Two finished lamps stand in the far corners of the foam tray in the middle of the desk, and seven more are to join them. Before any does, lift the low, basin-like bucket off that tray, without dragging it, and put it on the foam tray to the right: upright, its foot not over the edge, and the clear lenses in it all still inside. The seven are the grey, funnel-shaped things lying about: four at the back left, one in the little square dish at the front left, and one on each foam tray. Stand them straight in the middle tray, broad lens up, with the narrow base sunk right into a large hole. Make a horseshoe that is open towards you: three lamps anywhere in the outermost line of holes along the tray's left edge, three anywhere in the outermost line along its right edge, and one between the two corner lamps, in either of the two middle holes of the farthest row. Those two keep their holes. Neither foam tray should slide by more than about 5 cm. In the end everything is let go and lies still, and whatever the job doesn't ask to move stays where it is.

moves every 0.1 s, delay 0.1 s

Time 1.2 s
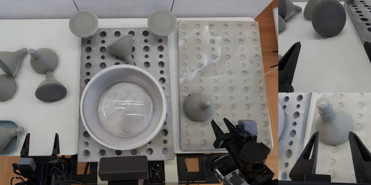C578 R568677266477561576597523511045 L416694253498508600600500502097

R465497511476497501500
R463497511476497501500
R461498510477498500500
R460498510477500500500
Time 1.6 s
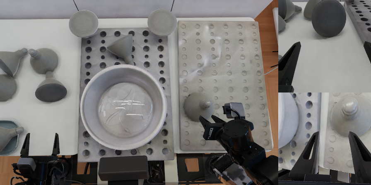C578 R556674268474579555596529505045 L416694253498508600600500502097

R458500508476500499500
R457501509477500499500
R457503509478500499500
R471506507485500498500
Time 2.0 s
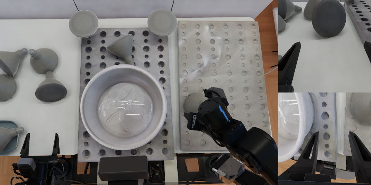C578 R543671269473591532595530494045 L416694253498508600600500502097

R475508506487500498500
R476507503487501499500
R475505505489501500500
R481507504491500499500
